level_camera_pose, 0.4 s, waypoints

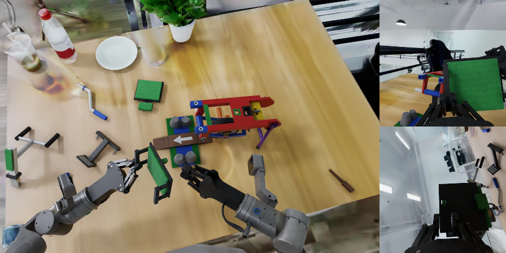R -8 650 194, -86 0 51, -14 97 -22, 20. L -130 701 230, 81 -29 52, 50 -13 -86, 8. Camera 878, 0 90 43, 100 0 0
R498662299414500551486597478020 L468675308581471552550487414008

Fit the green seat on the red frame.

R520666310429509570503600491020 L474661333590499545544495411000
